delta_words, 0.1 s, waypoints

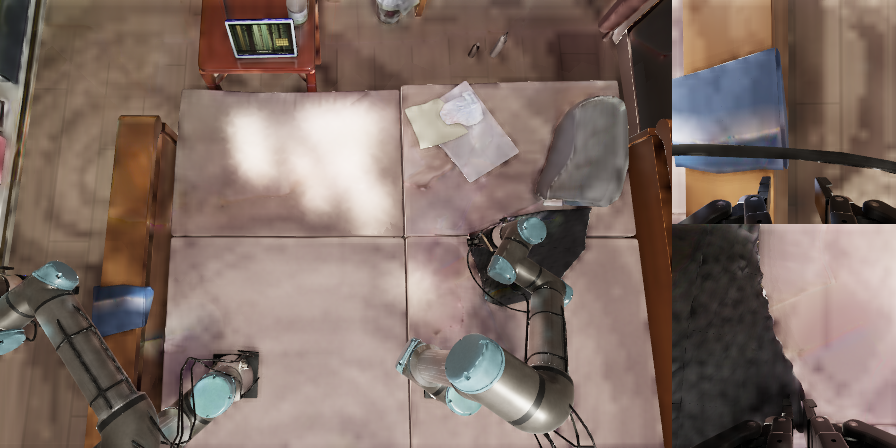R 497 1323 148, -17 98 -1, -98 -17 -10, 11. L -748 1105 -9, 10 100 0, -100 10 2, 40. Camera 1387, 1 99 16, 100 -1 0

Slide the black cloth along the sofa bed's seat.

R left 40 near 5 ccw 1 tipleft 1 close 11 L right 16 down 2 away 16 tipleft 1 open 1
